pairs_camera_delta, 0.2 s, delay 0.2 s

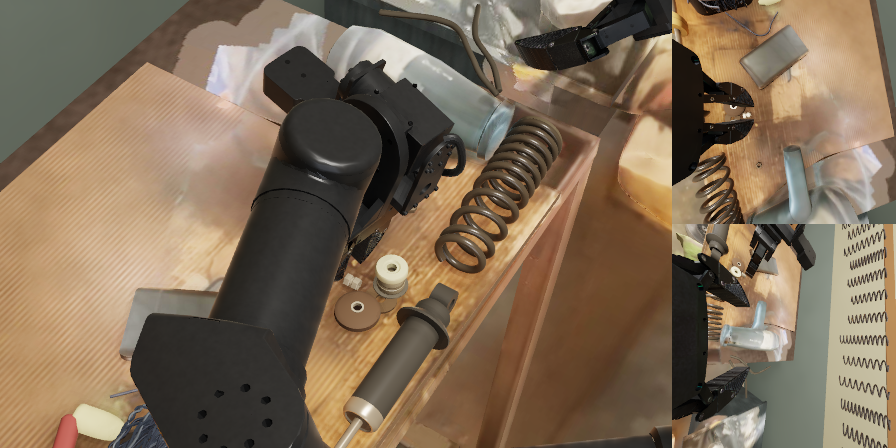R 191 -203 1051, -74 9 66, 41 -71 57, 105. L 9 32 1050, -16 48 86, 71 -55 44, 24. Camera 885, 0 -63 -78

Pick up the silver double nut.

L: position x=+0 y=+1 z=+7 rotation rx=-0.2 ry=-0.5 rz=+0.5 grip=-1
